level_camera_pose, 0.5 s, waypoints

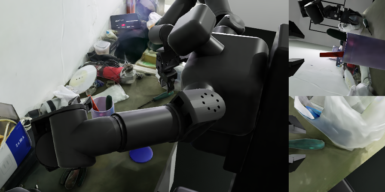R 104 931 1153, 2 99 16, 52 13 -84, 42. L -217 741 844, 26 11 96, -95 19 24, 40. Camera 996, 0 65 76, 100 0 0
R526733538502599516552513416042 L446685461526511596405519524040

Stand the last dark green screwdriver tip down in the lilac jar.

R525744539502598521552517416042 L446685461527511596405519524040
